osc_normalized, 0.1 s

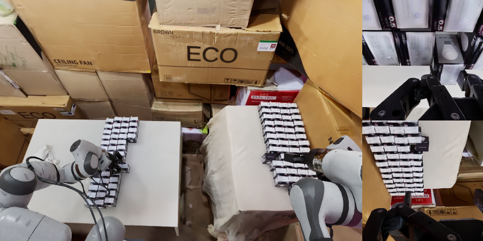R 347 -363 588, 46 0 -89, 0 100 0, 88. L 450 392 56, 0 -49 -87, 100 2 -1, 32. Camera 27 41 1381, 49 2 -87, 4 -100 0

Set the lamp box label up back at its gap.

[0.000, 0.000, 0.000, 0.000, 0.000, 0.000, -1.00, 0.000, 0.000, 0.000, 0.000, 0.000, 0.000, -0.01]
